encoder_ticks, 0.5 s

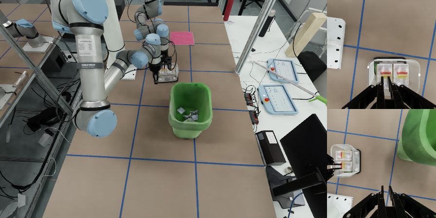R joints 37 -86 134 -99 114 54, 327 -343 205, 0 0 -100, 14 -99 0, 20. L joints -22 -152 -82 -81 -104 -174, 361 -98 117, 0 0 -100, 99 14 0, 16. Camera 425 -1125 1021, -4 57 -82, 100 5 -1
2472,1064,3574,916,3349,2661,20,1800,319,1120,1124,860,74,16

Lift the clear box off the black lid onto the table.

2472,1064,3574,916,3349,2661,20,1778,305,1153,1116,835,96,16
